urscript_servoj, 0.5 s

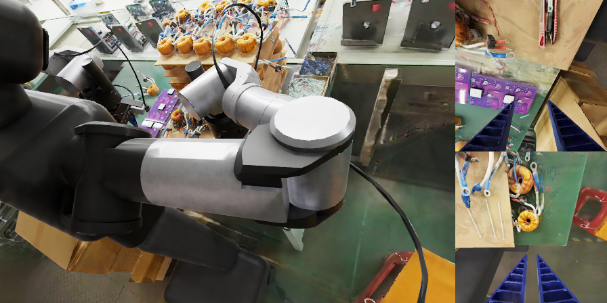R joints -35 -88 37 -143 -83 84 -28, 185 -270 170, -4 1 -100, 5 -100 -1, 16. L joints -84 77 -81 -141 88 79 74, 202 204 184, -9 4 -100, -93 -35 7, 51. Camera -40 -526 746, 36 47 -81, 39 -86 -33
servoj([-0.6088, -1.5355, 0.6459, -2.5013, -1.4413, 1.4667, -0.4816]) # right
rq_move(216) # right
servoj([-1.4707, 1.3461, -1.4102, -2.4615, 1.5427, 1.3773, 1.2941]) # left
rq_move(129) # left

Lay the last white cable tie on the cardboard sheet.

halt
